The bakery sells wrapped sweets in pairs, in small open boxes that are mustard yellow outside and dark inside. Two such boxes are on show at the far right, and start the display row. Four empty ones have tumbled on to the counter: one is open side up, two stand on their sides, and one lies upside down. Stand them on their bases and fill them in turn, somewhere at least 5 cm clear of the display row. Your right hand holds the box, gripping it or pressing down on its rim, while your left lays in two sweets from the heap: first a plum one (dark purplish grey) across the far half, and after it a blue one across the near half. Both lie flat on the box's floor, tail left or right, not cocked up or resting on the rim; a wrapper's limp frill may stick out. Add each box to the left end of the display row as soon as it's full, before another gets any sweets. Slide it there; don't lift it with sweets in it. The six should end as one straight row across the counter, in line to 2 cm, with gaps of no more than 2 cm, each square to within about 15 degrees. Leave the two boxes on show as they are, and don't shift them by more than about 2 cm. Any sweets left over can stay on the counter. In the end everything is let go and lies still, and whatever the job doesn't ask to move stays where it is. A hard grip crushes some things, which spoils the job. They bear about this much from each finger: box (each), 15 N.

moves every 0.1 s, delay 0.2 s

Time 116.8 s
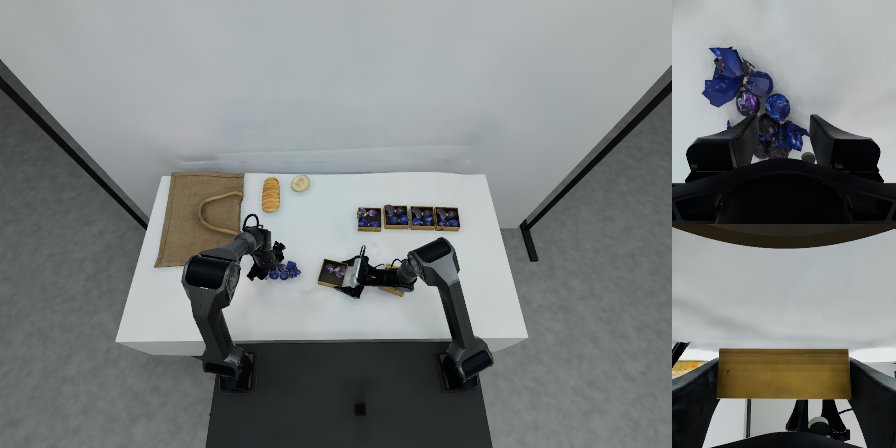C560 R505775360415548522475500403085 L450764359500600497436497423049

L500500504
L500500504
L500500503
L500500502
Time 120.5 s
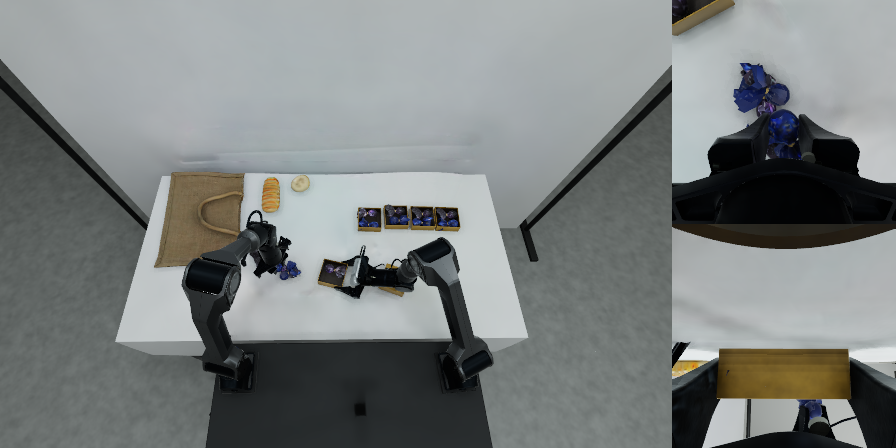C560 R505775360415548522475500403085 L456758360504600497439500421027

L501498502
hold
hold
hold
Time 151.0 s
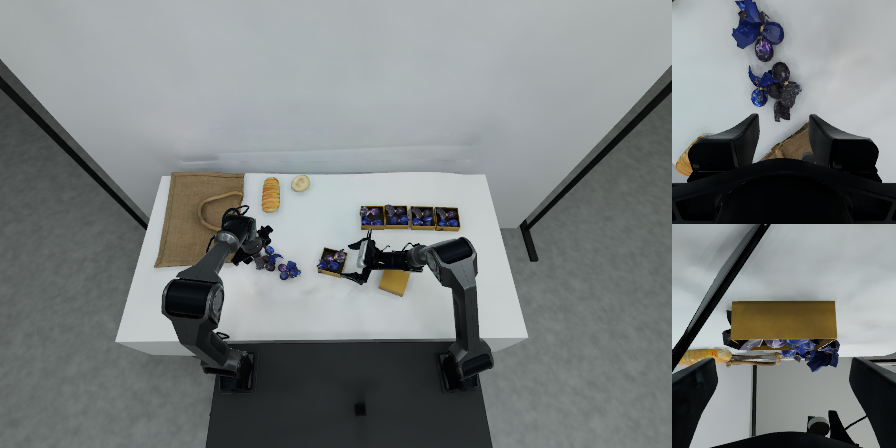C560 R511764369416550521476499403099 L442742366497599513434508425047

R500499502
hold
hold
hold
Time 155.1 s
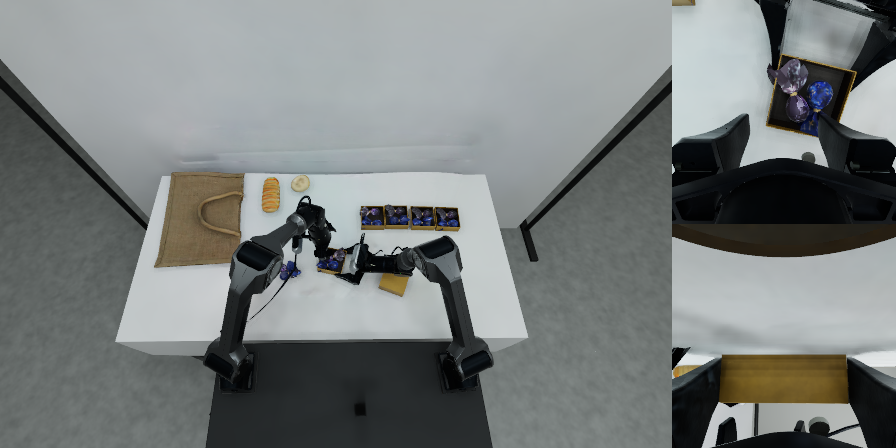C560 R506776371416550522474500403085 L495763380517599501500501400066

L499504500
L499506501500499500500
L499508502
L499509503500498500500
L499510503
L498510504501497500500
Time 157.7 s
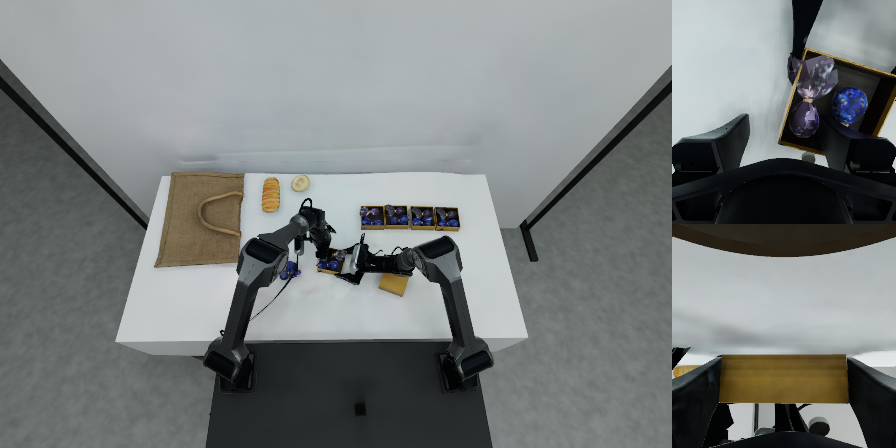C560 R506776371416550522474500403085 L495775384517598500505500400066

L497500502
L497500502
L498500501
hold
hold
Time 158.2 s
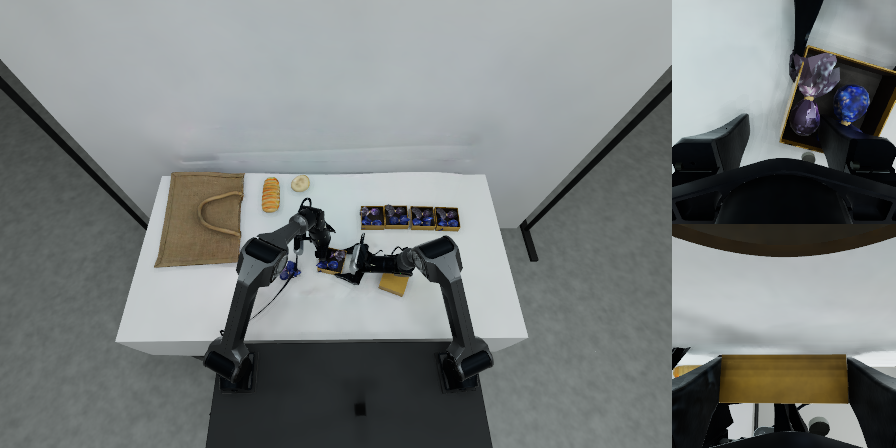C560 R506776371416550522474500403085 L495775384517599500504500400066

L500490499
L500479497
L492461496
L485446497
L474447495
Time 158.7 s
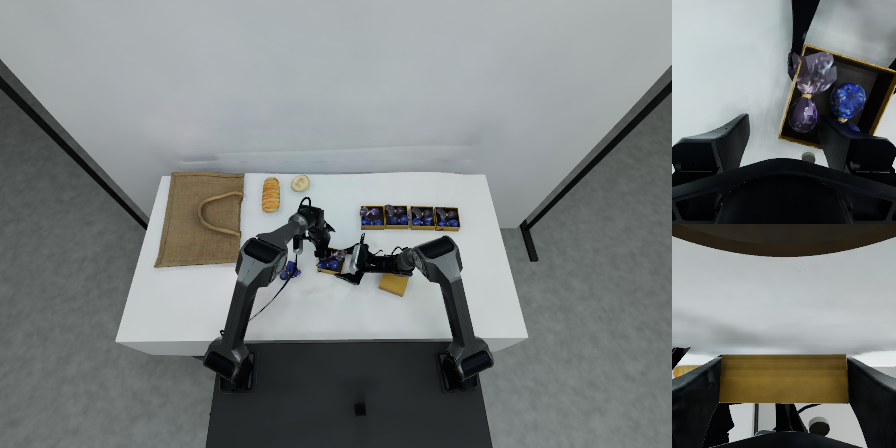C560 R506776371416550522474500403085 L494772384517598500504499400066

L465455493
L467469491
L474479491
L486489493
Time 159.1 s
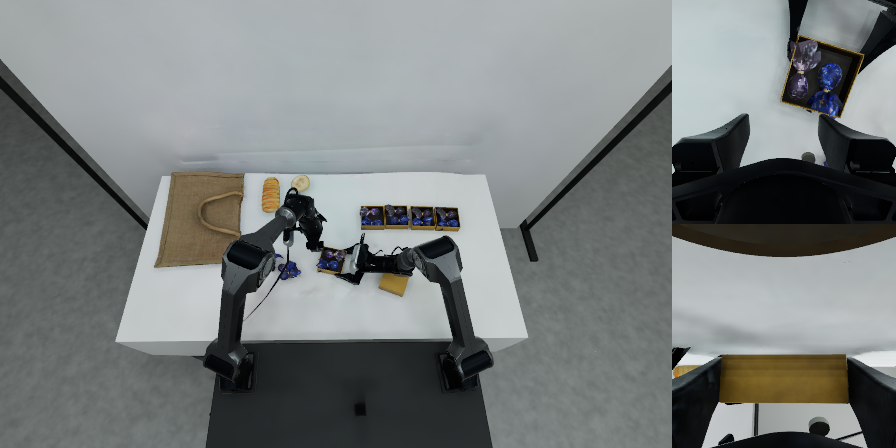C560 R506776371416550522474500403085 L487755384519598501505500400066

L494495495
L497498496
L498499496
L498499496
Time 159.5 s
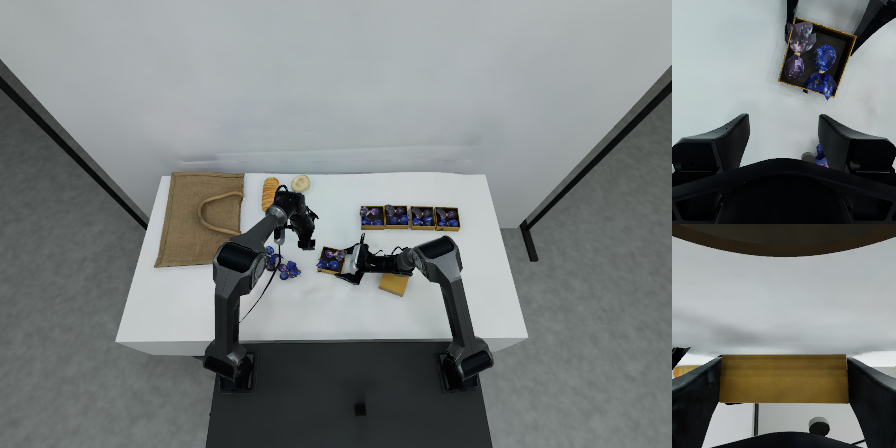C560 R506776371416550522474500403085 L483752383518598501505500400066

L498498497
L498498498
L499499499
hold
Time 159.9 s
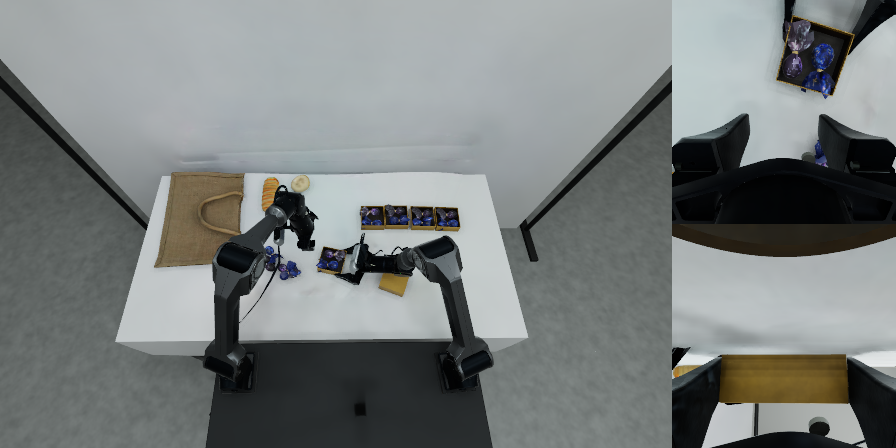C560 R506776371416550522474500403085 L483752382518598500505500400066

hold
hold
hold
R500500500500500500515 L493500501501503502500
R500500500500500500515 L486500503503507503500
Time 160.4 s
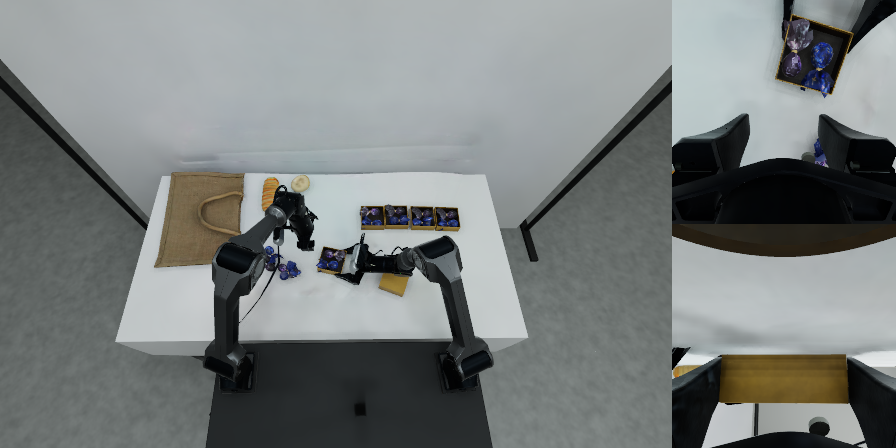C560 R506776371416550522474500403085 L482751382518598500504500400066

R500500500500500500508 L472501506505513505500
L462502508506518506500
R505490499 L457502511507520507500
R509480497 L455502512508522508500
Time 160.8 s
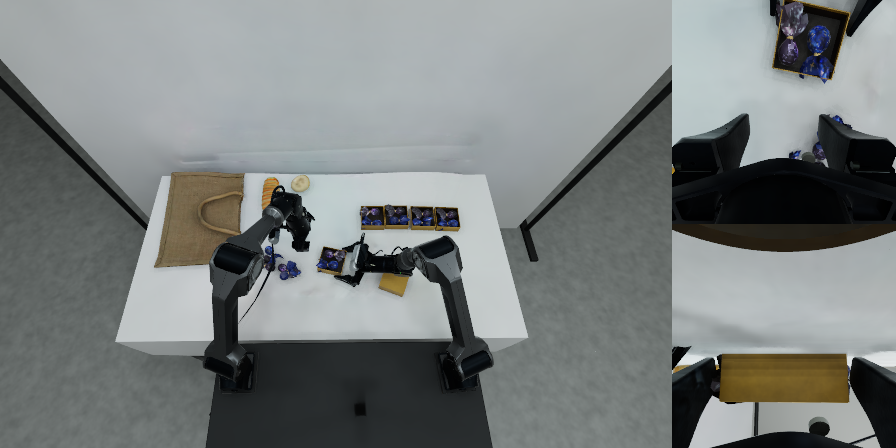C560 R506776371416550522474500403099 L477751381514599501494501400066

R508483497 L470501510506515505500
R505489497495504495500 L471501509506516505500
R502493496491509489500 L468501508507517506500
R499496496488513486500 L460501509507521507500
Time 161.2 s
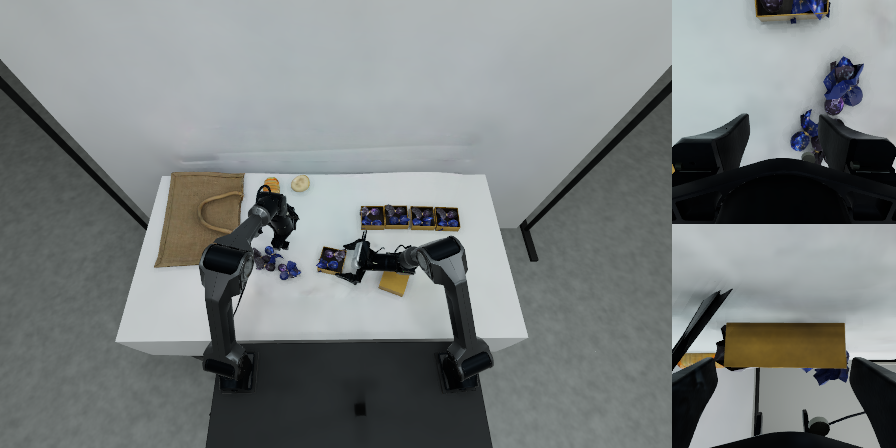C560 R507770371416549523474501404099 L464752383507600503473505404066

R495499494487515486500 L456501509507522508500
R496502496488518487500 L456500509507523509500
R498503497488520487500 L458500508507522509500
R500504499492515491500 L472500507505516506500
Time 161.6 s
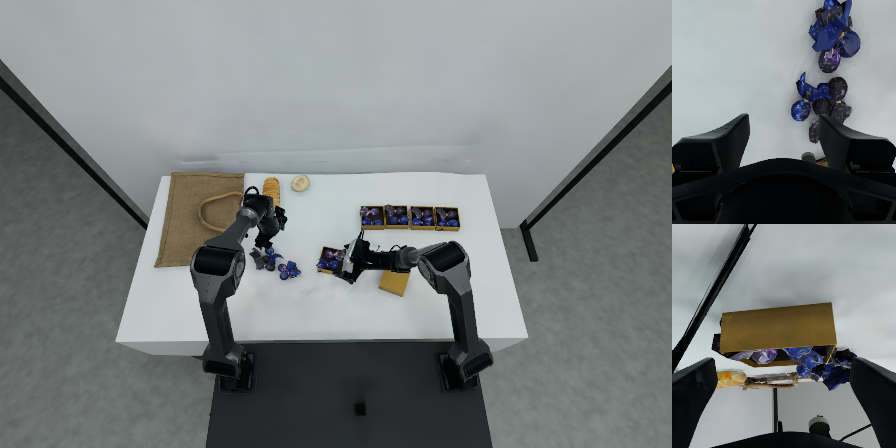C560 R506767370427563527462496408099 L451753384501600508452507413066

R500503500492516492500 L486499506504508503500
R497501501493518492500 L496499505503503501500
R496498502492522491500 L500499505
R493496501493523492500 L501499505
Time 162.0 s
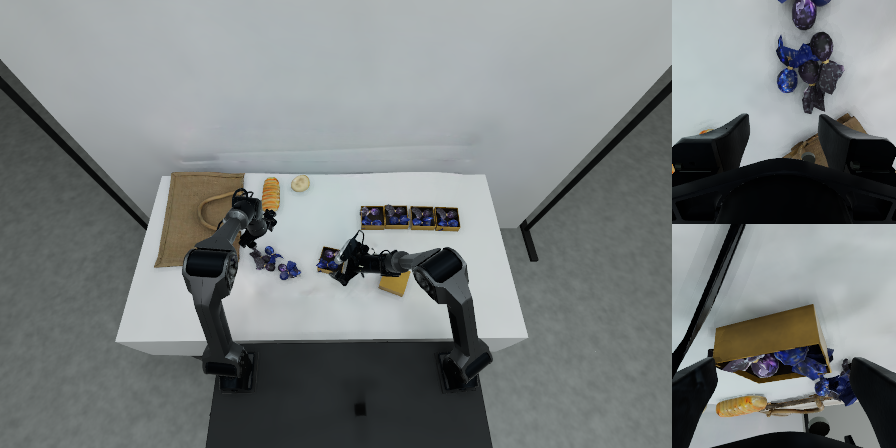C560 R506768368441574532446493416099 L442753385496599511437506422066

R494495502494524493500 L501499504
R496496502495525493500 L501499504
R496496502495526494500 L501499504
R496496501496526495500 L500500502
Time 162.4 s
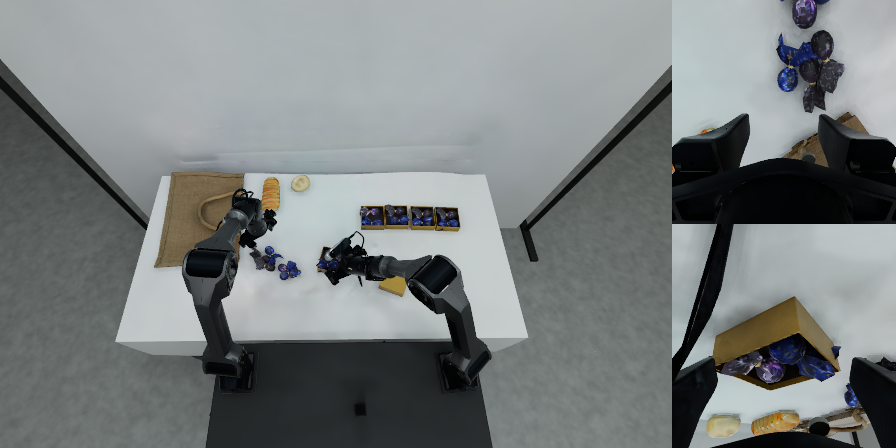C560 R504768368455581538429493430099 L442753385496599512437507422066

R496496502497525496500
R497498502498525495500
R498501502497526496500
R499503500497527496500
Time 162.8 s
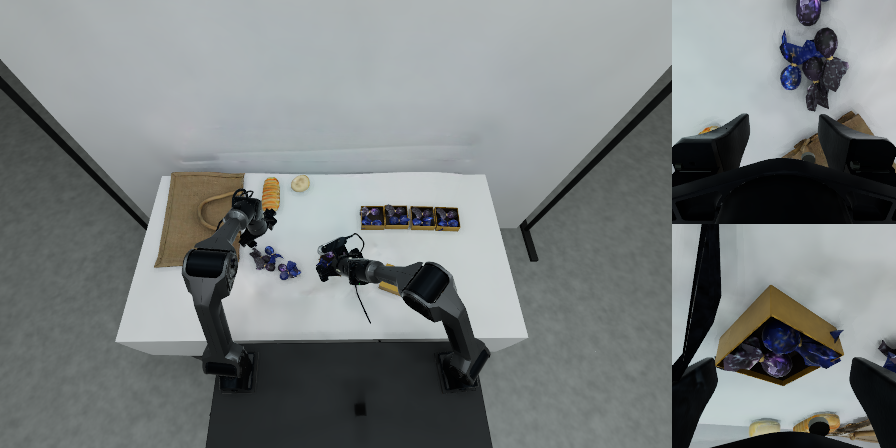C560 R501765368473585546411495455099 L442753386497599513437508423066

R499503499497527497500
R500503498498526497500
R500503496498526497500
R500503495499527497500
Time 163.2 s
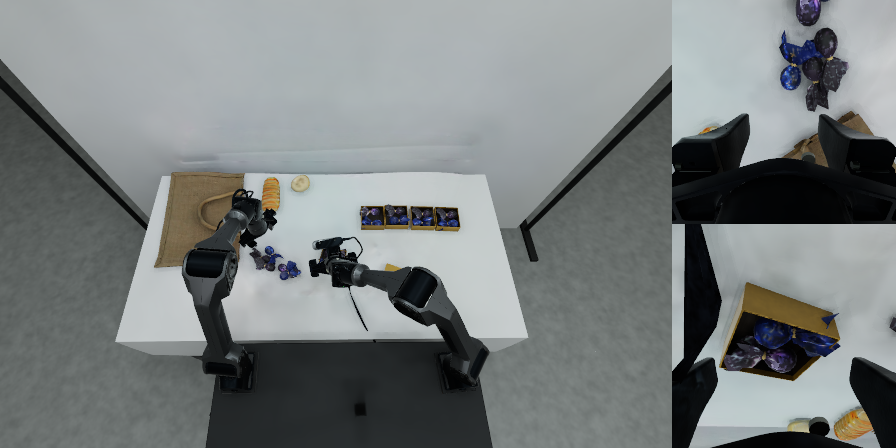C560 R499764368488586549402497482099 L442753386497599513437508423066

R501502493499525497500
R501502492499523498500
R502503493499519498500
R503503496499512498500
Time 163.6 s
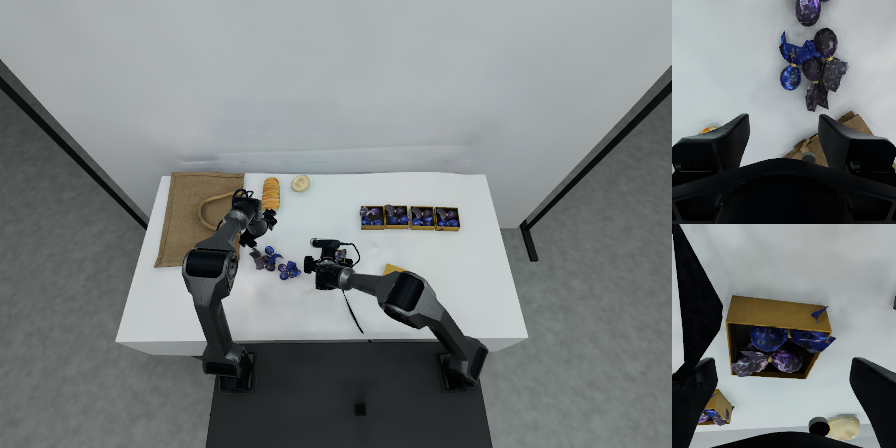C560 R497763366503586550400498509099 L442753386497599513437508423066

R504504497500506497500
R504504499500503497500
R504504500500502498500
R503504500
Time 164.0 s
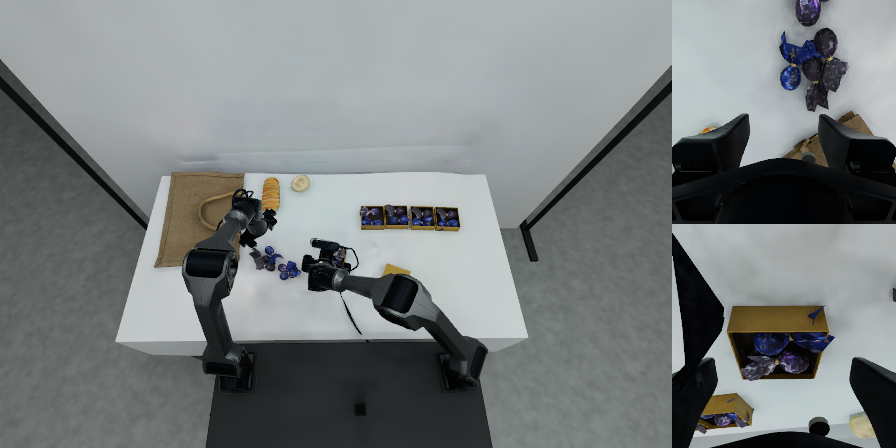C560 R497763365509587549402498521099 L442753386497599513437508423066

R503504500
R502503500
R502502500
hold
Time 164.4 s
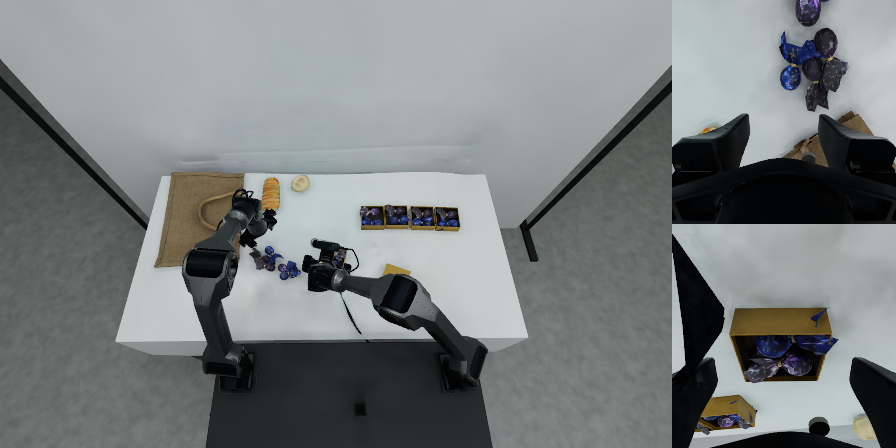C560 R498764365510587549403499522099 L442753386497599513437508423066

hold
hold
R500507502500501499500
R500514503
R501523504
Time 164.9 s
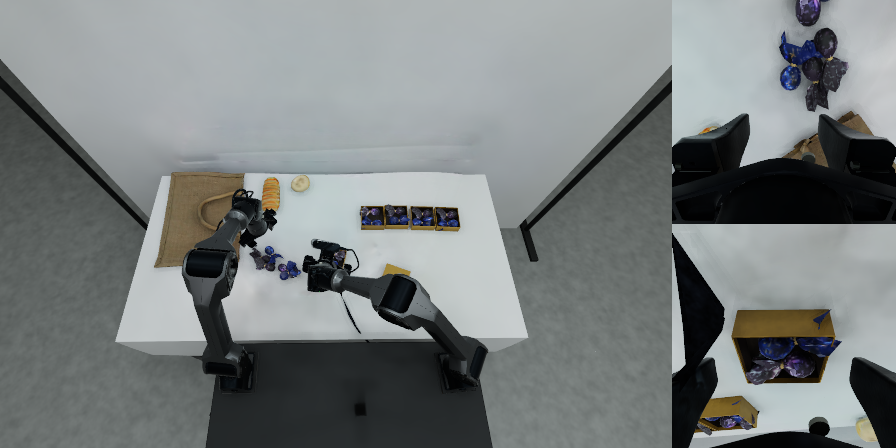C560 R498764365511587549403499523099 L442753386497599513437508423066

R501528505500501500500
R499524506
R498518506
R498509506
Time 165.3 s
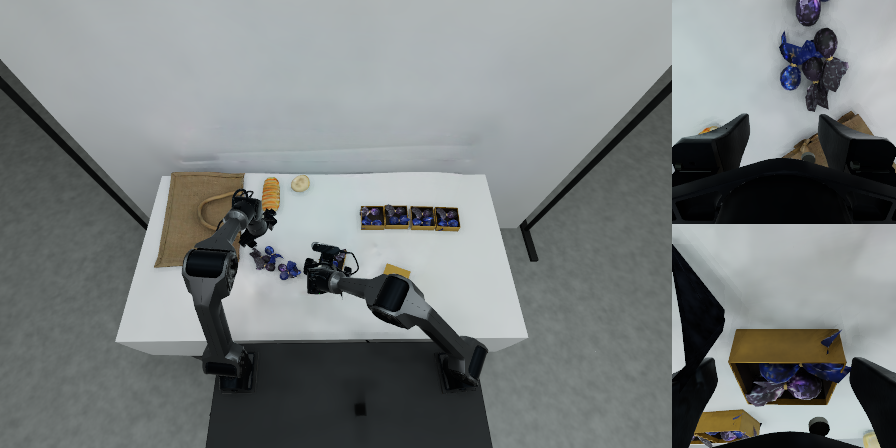C560 R499771365514586548403502524099 L442753386497599513437508423066

R498503505
R499500505501500502484
R499499504501500502484
R499499504500500502491
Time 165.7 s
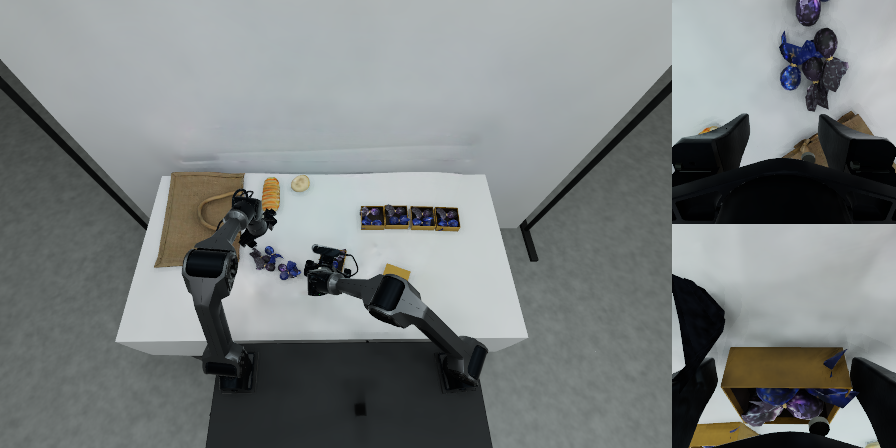C560 R499775365514586548403502524096 L442753386497599513437508423066

R500500503
R500500503
R500500502
R503500512500498501500
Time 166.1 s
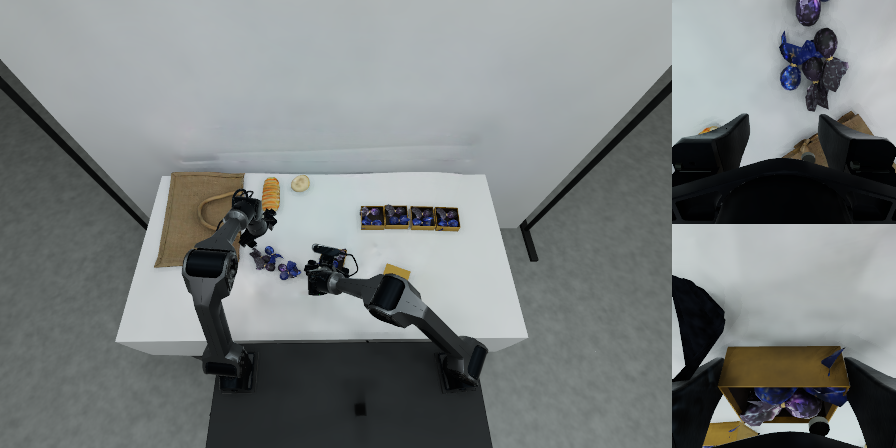C560 R498775366513586549403501524085 L442753386497599513437508423066

R507501521500496500500
R512500533500493500500
R514500540501492499500
R512500535501492499500
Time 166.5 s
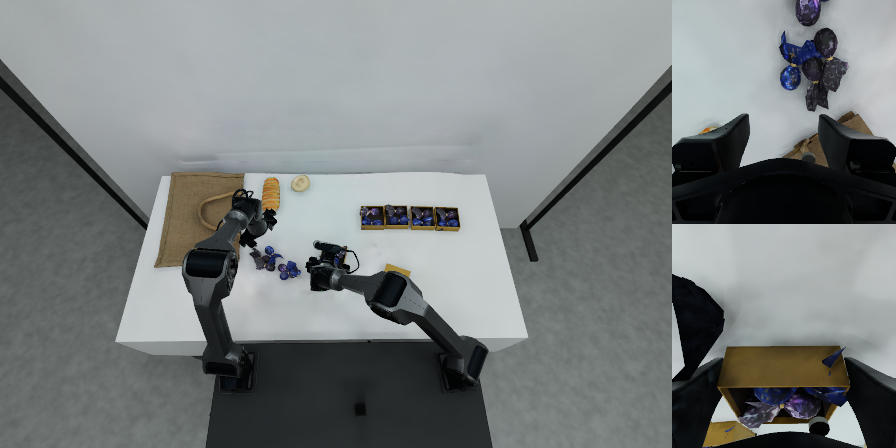C560 R499775370510587549403499522085 L442753386497599513437508423066

R511500535501492498500
R510500536501491499500
R508499532500492499500
R510499533500492499500
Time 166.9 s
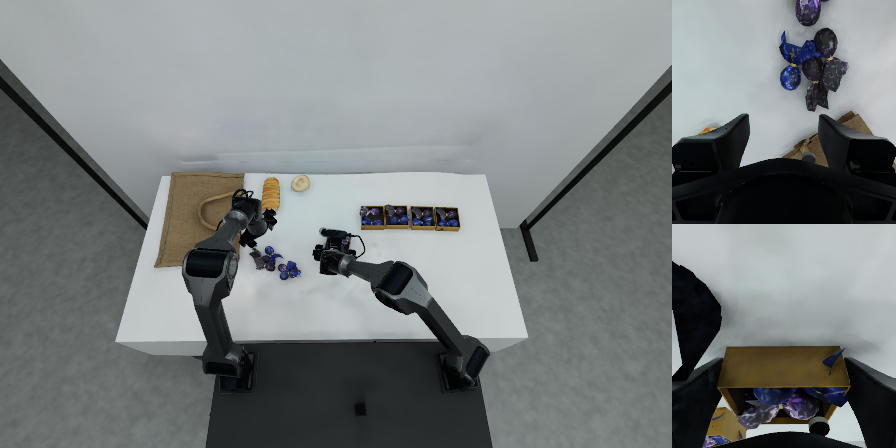C560 R503775381508587550401499516085 L442753386497599513437508423066

R510499534500492499500
R507500530500493500500
R507499530500495500500
R506499527500496500500
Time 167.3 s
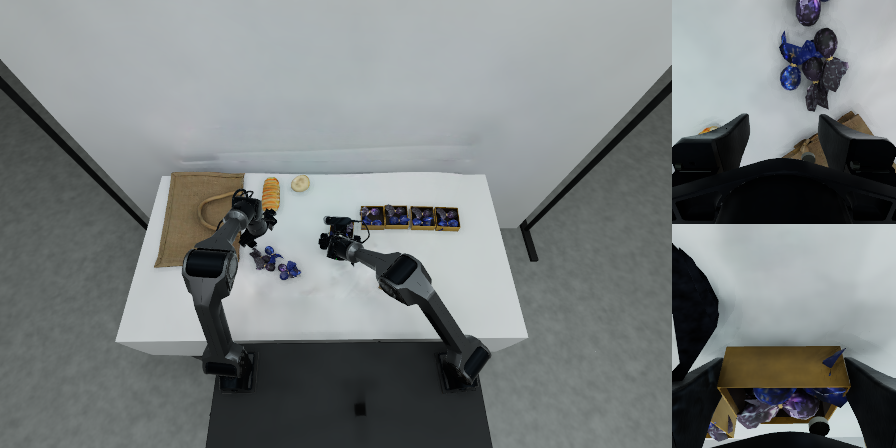C560 R508775394504586551400501507085 L442753386497599513437508423066

R505499524500497501500
R504500516
R502500514
R501499512
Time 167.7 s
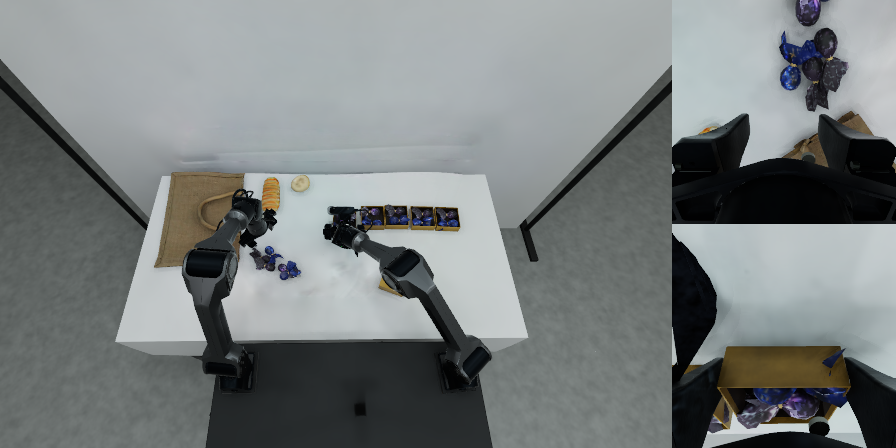C560 R510775403502586551400501503085 L442753386497599513437508423066

R501499511
R502499509
R502499508
R502499507
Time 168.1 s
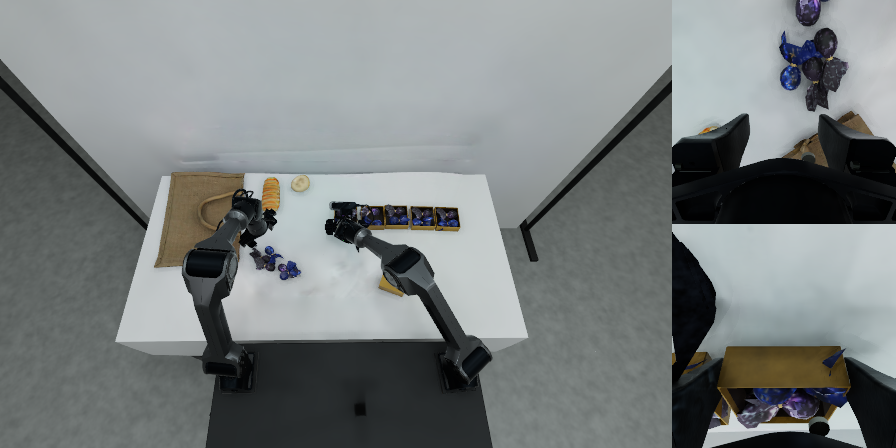C560 R512775408501586551400499502085 L442753386497599513437508423066

R502499507
R502499507
R501499504
hold
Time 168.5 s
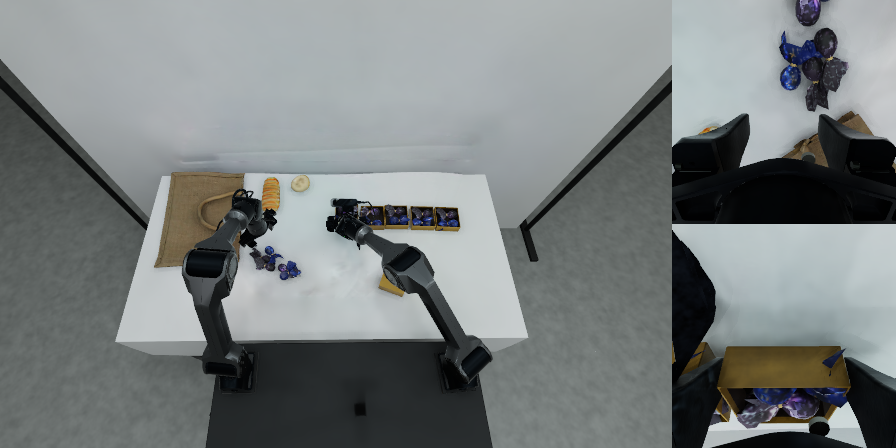C560 R513776411501586551400499502085 L442753386497599513437508423066

hold
hold
R498500499
hold
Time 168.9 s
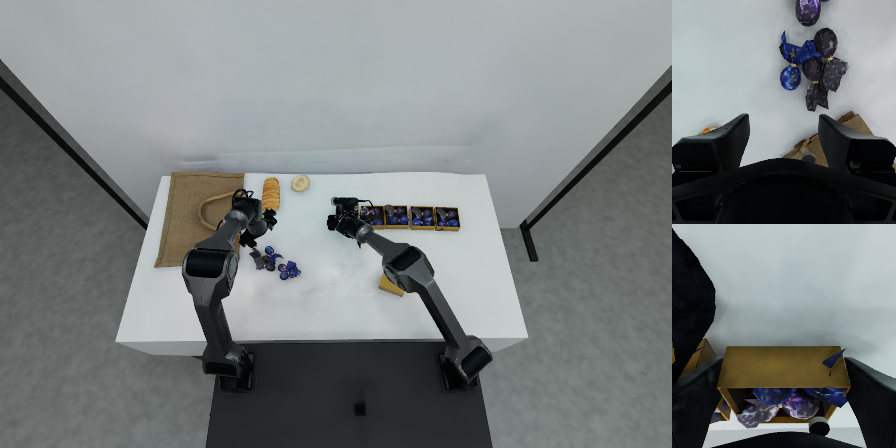C560 R513776412501586551400499502085 L442753386497599513437508423066

hold
hold
hold
R499500499500499499505
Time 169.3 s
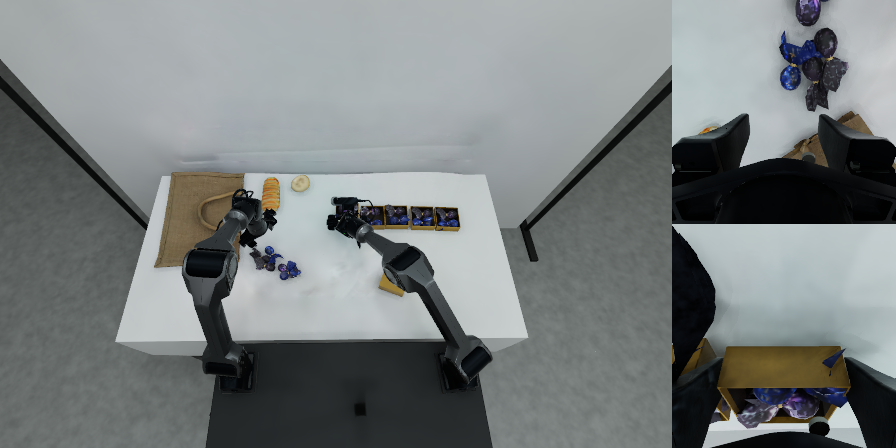C560 R513775412501586550400499502085 L442753386497599513437508423066

R499500499500499499505
hold
hold
hold
hold
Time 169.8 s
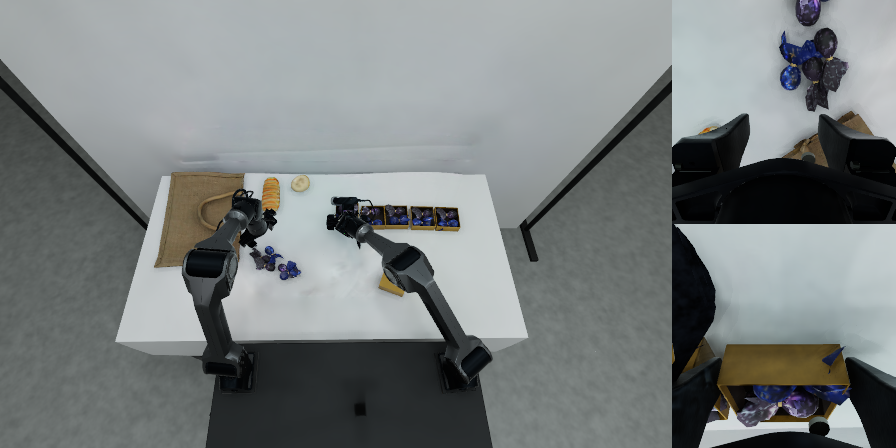C560 R513775412501586550400500502089 L442753386497599513437508423066

R501490500
R501479500
R501463500
R499448501
R499447496499500506500
R500453489497499510500
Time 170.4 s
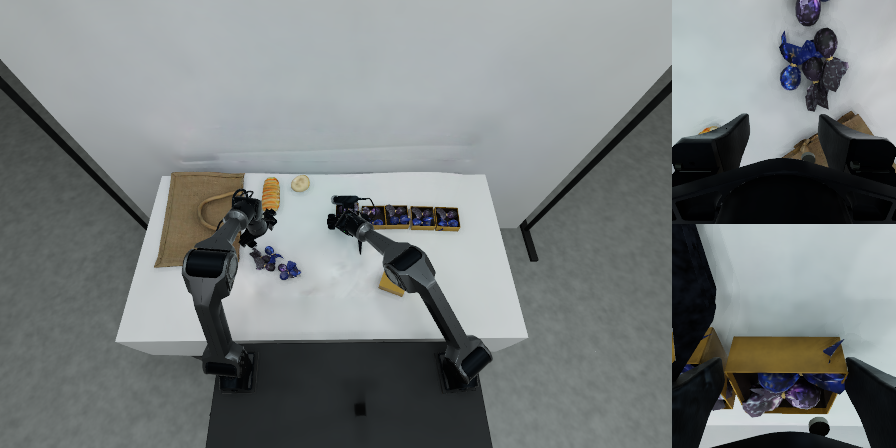C560 R514771411503587549400502502089 L442753386497599513437508423066

R504472478493498515505
R509489471491499518506
R512497467492502522506
R512496466494504523500
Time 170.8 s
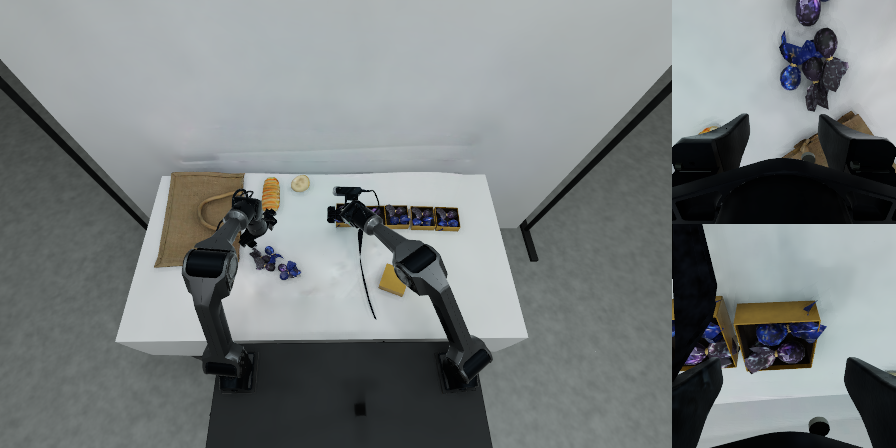C560 R513757406492589545400491500092 L442753386497599513437508423066

R514492466498508523500
R516489467501511522500
R511490480502509516500
R513493481504511513500
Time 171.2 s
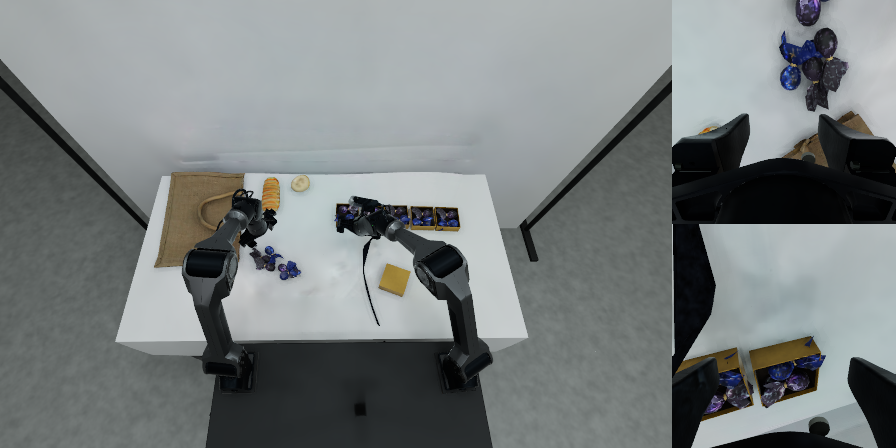C560 R519757393474589537405469507096 L442753386497599513437508423066

R517495477505513511500
R518497477505513509500
R519499475505514506500
R520500472507514503500
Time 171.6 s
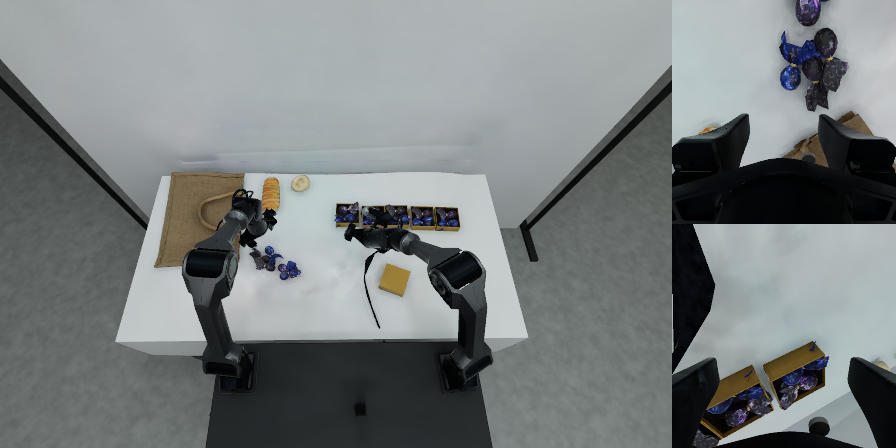C560 R523756384466585541412456517096 L442753386497599513437508423066

R520501470508514501500
R520505468508514496500
R521507468508513492500
R522508469507512489500
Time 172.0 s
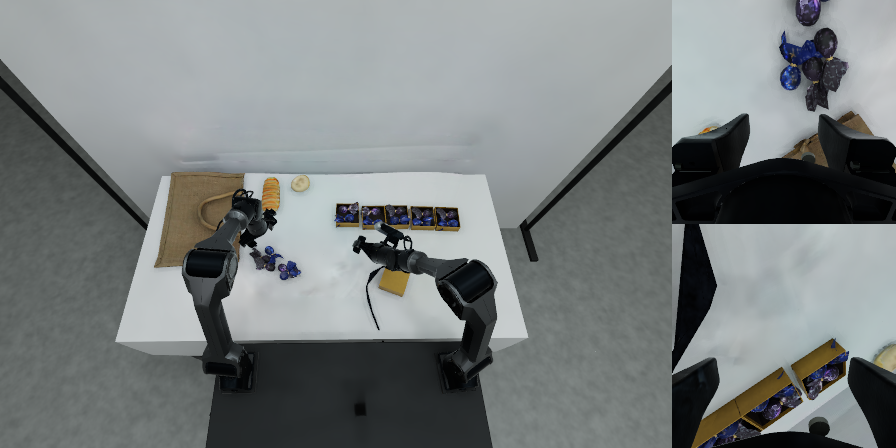C560 R529758374470581550416453527096 L442753386497599513437508423066

R525510469506510485500
R527511469506508482500
R523508477505506485500
R525508479504505485500
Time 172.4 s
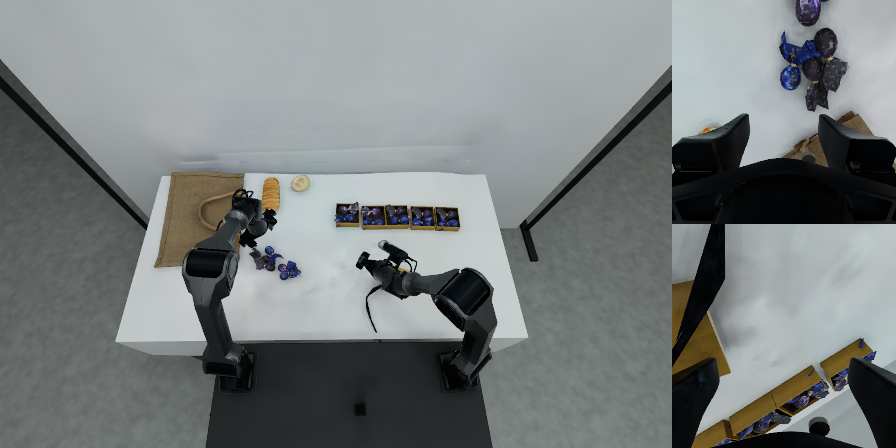C560 R534761364483580557415459533096 L442753386497599513437508423066

R525508480503504484500
R526509479503504484500
R521507484502503487500
R520505488501503489500
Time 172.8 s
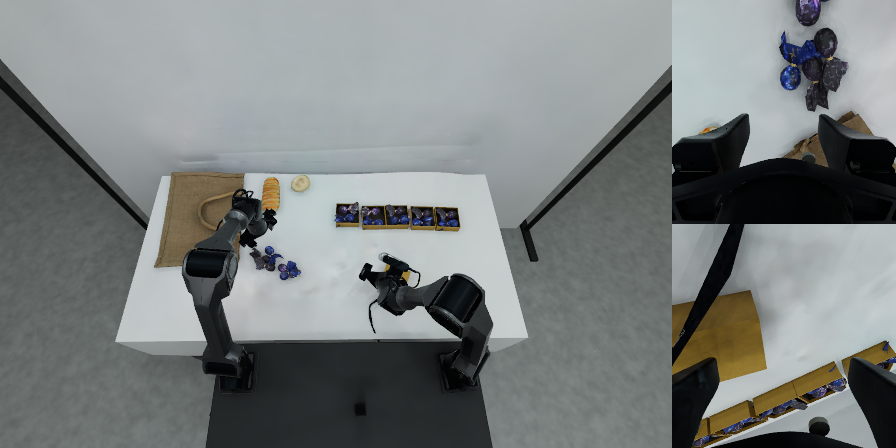C560 R540763356499578562410472534096 L442753386497599513437508423066

R519503489501502489500
R519503489501502490500
R519503490501502490500
R518503491501502491500
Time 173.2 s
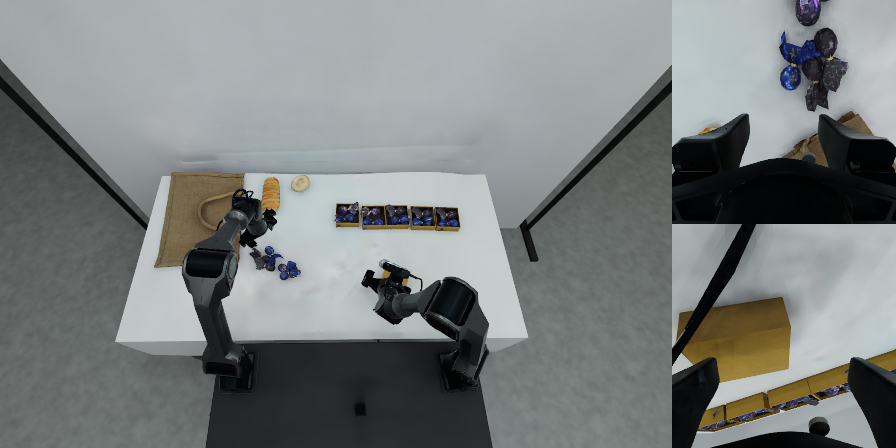C560 R543764352508577563408480535096 L442753386497599513437508423066

R517502492501502491500
R517502491501502491500
R517502492501502492500
R515502494501502493500
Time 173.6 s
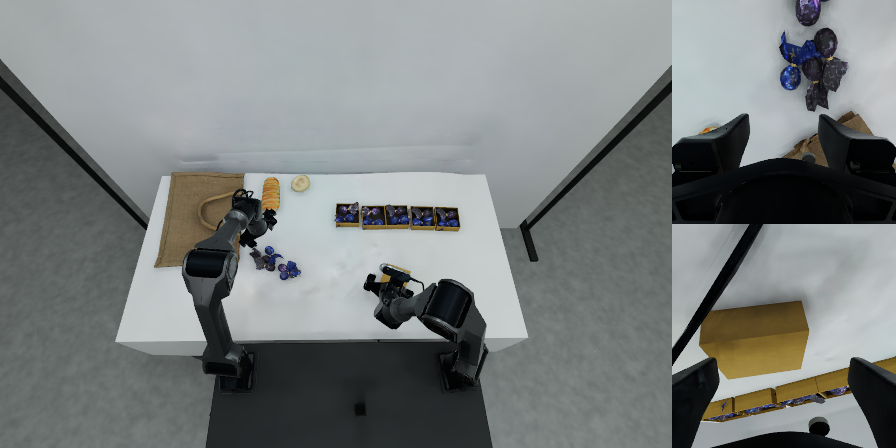C560 R545764350512576564408485535096 L442753386497599513437508423066

R513501496501502495500
R512501498501501496500
R511501498501501496500
R511501498501501496500
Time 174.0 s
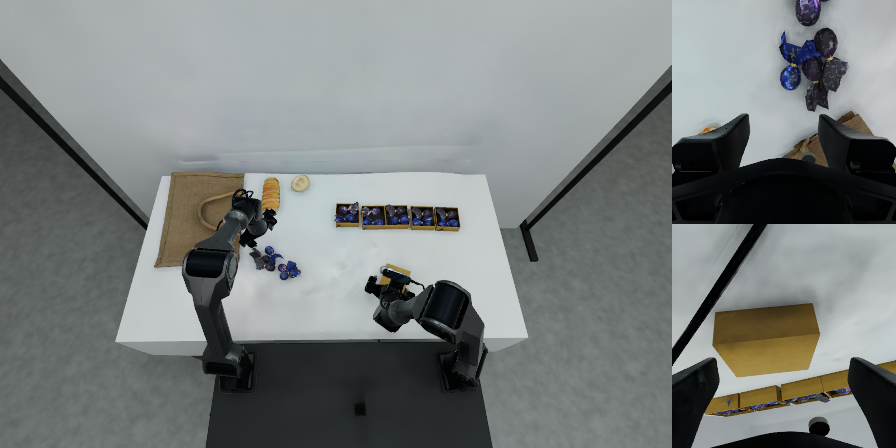C560 R547765349516575564407489536096 L442753386497599513437508423066

R510500499501501497500
R508500499
R505500500
R502500500
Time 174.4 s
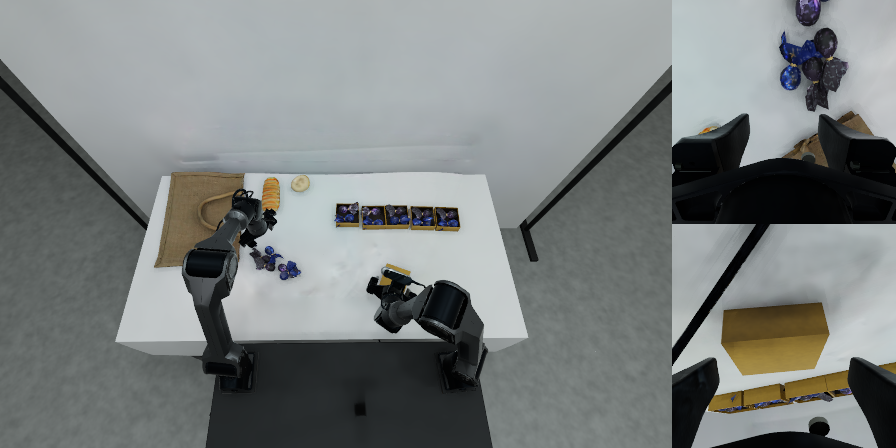C560 R549765348518575564407491536096 L442753386497599513437508423066

hold
hold
hold
L504500502500504500493
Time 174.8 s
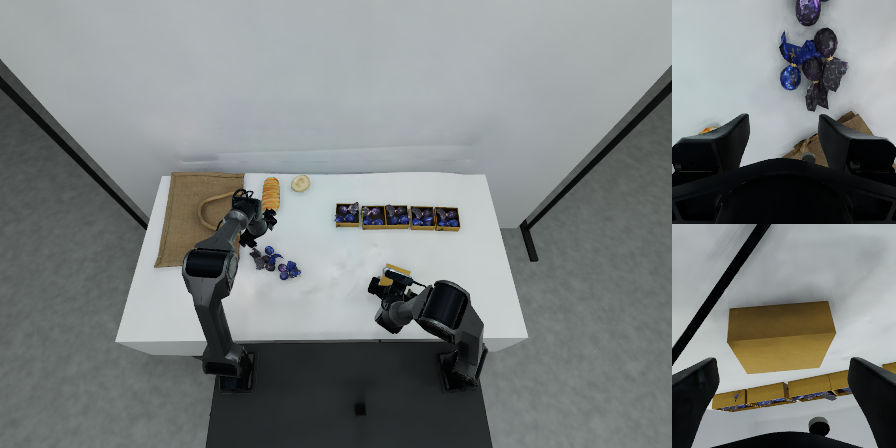C560 R550765348519574564407491537096 L442753386497599513437508423066

L508501503501508501493
L516503506502515502482
L522504509502520503485
L526506510503524504480
L527507511503525505486
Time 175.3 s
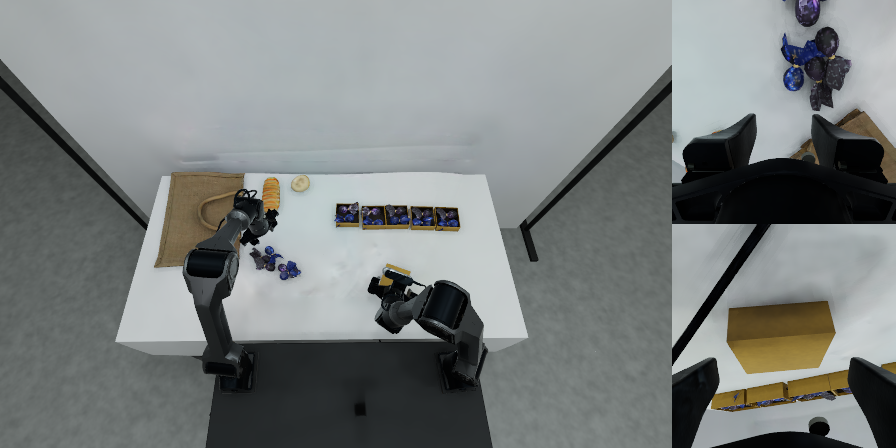C560 R550765348518574564407491537096 L444753386497599515430508429050

L528507511503525505484
L528506512503525505490
L528506512503525504491
L528506512504525504495
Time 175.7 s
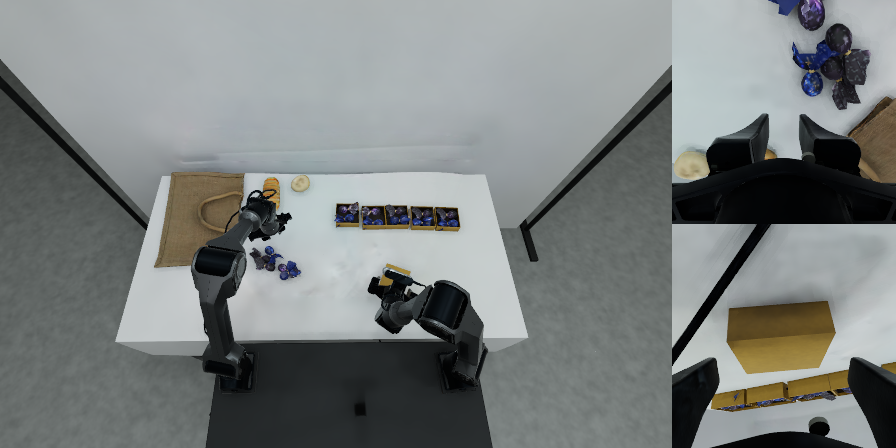C560 R550765348518574564407491537096 L452754389497598518413506450026

L528507512504525504500
L528507511504526505500
L528506511504526505500
L528506511504525504500
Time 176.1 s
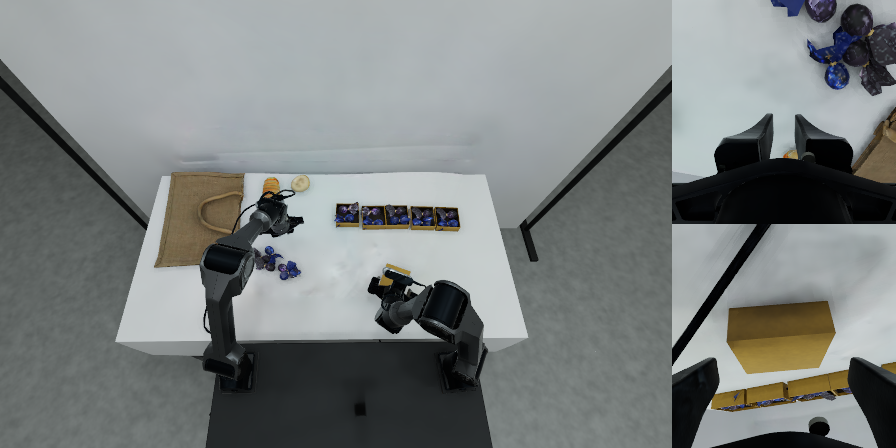C560 R550765348518574564407491537096 L460756392498598522403503476020

L528506512504525504500
L529506512503525504500
L529506511503525504500
L530506511504525504500
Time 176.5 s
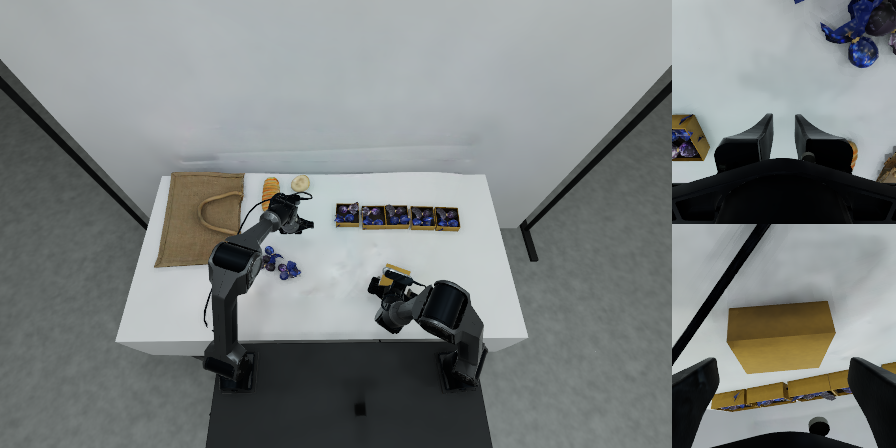C560 R550765348518574564407491537096 L467758394500597525400500500020

L530506510504525504500
L530506510504525504500
L531505510503525504500
L530506510503525504500
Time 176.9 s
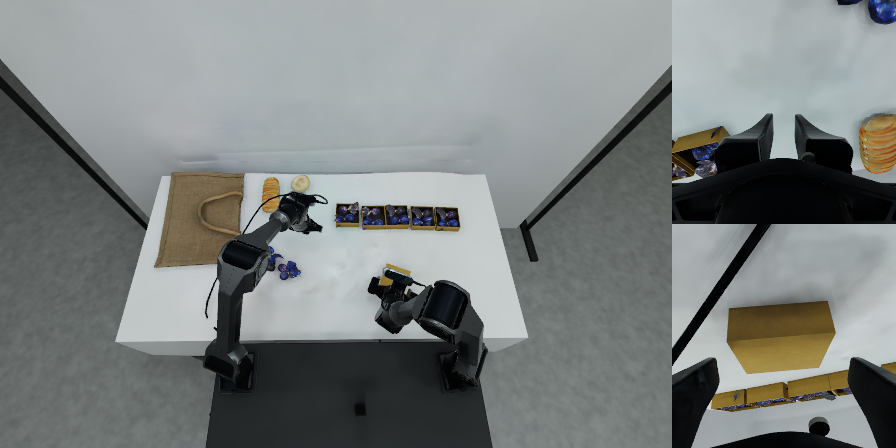C560 R550765348518574564407491537096 L476760398503596528405493531020

L531506509503524504500
L530507508503524504500
L530507507502524504500
L530507507502525504500
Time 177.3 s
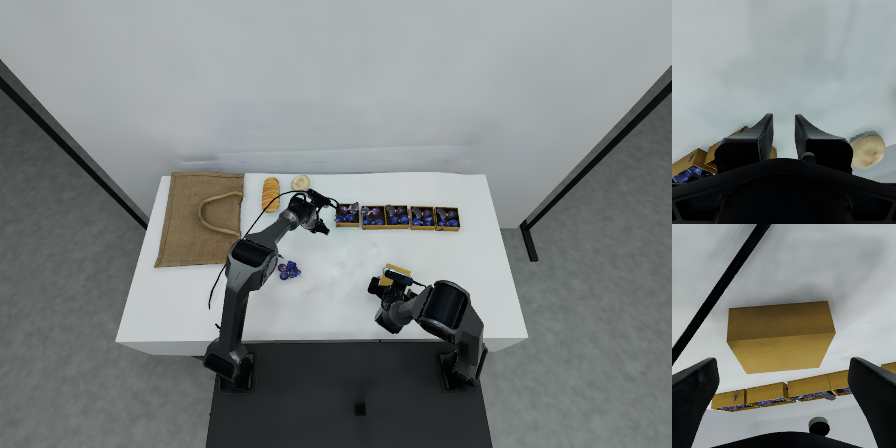C560 R550765348518574564407491537096 L483761401506595530416488553020

L530507506502525504500
L530507505502524504500
L530507505502524504500
L530507506502524504500
